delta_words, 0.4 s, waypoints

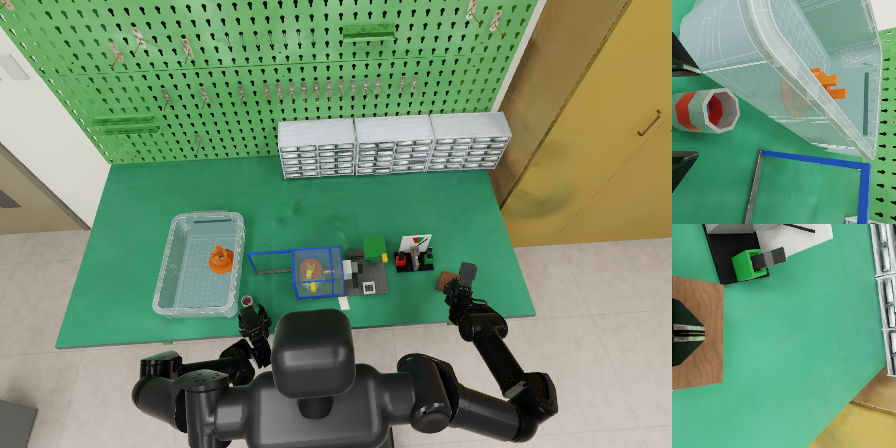R 423 1312 566, 20 67 72, 97 0 -26, 0. L -325 1359 478, -37 48 80, 91 1 42, 57. Camera 1425, -1 85 53, 100 1 0

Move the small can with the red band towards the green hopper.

R right 0 open 1 L left 19 down 20 away 35 ccw 6 open 1
